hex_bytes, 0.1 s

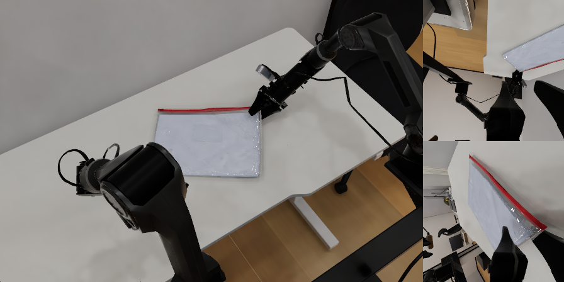R 136 1012 833, -70 61 -37, 56 79 25, 42. L -87 832 488, 65 66 38, -61 14 78, 50. Camera 1064, 0 81 58, 100 0 0

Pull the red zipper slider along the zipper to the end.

80C83E78E7F580B8008E6800800800800800800809
